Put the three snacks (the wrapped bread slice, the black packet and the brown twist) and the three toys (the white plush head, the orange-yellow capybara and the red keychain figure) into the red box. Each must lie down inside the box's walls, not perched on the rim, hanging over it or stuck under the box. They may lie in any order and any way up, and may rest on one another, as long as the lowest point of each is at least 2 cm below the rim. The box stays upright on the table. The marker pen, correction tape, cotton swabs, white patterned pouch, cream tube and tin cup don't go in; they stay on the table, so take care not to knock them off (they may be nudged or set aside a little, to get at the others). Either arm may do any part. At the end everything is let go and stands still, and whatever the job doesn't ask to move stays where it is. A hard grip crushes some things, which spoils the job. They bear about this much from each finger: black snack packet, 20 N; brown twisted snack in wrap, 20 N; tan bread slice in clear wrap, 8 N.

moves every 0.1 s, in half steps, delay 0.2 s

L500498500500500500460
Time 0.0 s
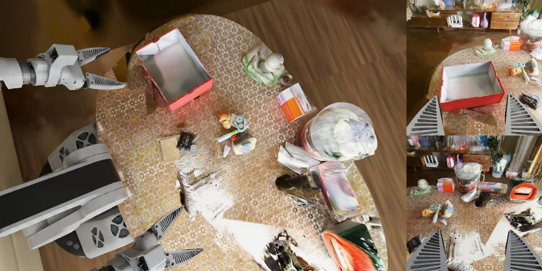C581 R496705217571563531542498409119e355652173 L434709341568565533543501410119e301648279

L500498500500500500460
L500498500500500500473
hold
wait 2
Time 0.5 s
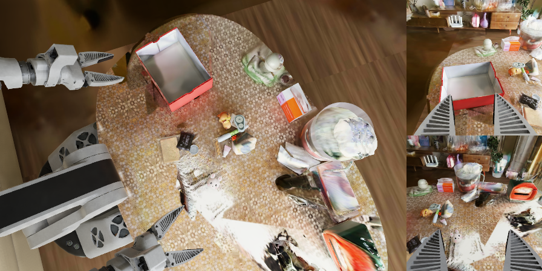C581 R496705217571563531542498409119e355652173 L434708341568565533543501410073e301649279

hold
L511506494500502500500e505506504
L538520477499510498500e521524514
L574540449496524498500e542546529
L611550424496536498500e564566545
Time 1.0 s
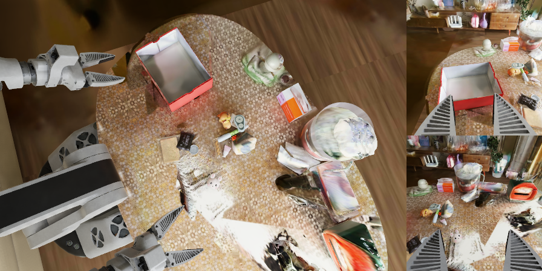C581 R496705217571563531542498409119e355652173 L435708340568565533543500410072e301649279

L634558402499544498500e587576559
L644566381503554500500e607576569
L640570374509562506500e625570579
L624574379517568512500e641558587
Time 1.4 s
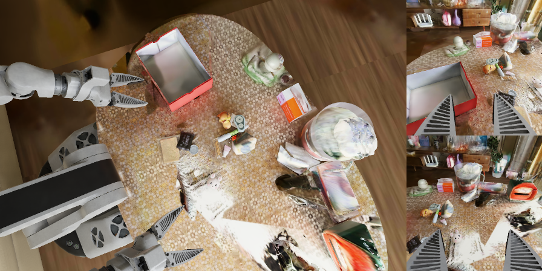C581 R496705217571563531542498409119e355652173 L458721320574566509515497401072e317662289

L600580400523568518500e648542589
L571582439530564523500e646522587
L544582482538558527500e641504584
L523576528542550529500e629490578
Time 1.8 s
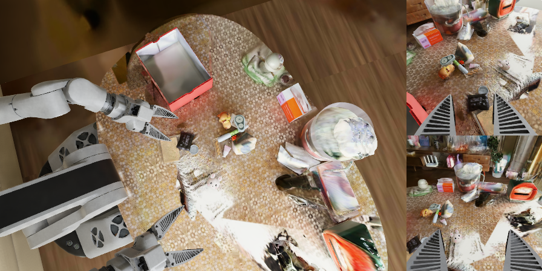C581 R496705217571563531542498409119e355652173 L478739293564575483467506406072e343672305

L510564563542540529500e612480568
L504546582539530525500e592476556
L500528580532520519500e569478541
L502512559520510510500e539484525
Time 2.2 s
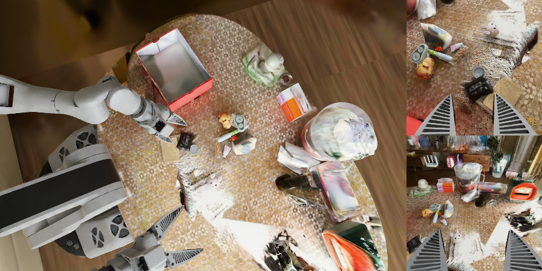C581 R496705217571563531542498409119e355652173 L481755297540591487435518426072e366671318

L503504528509504506500e517492510
L502502509
hold
hold
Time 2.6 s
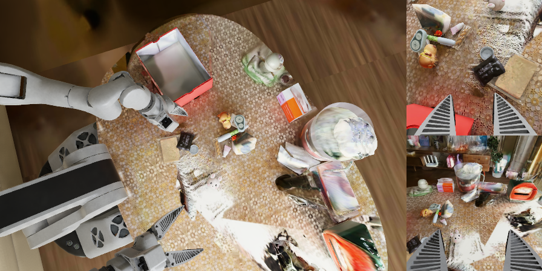C581 R496705217571563531542498409119e355652173 L481757306532595496429521432072e374669323

hold
L505504486500508500500e506500501
L521510452501522502500e530492503
L536518415501542504500e565482506
L547522397502558506500e592470508
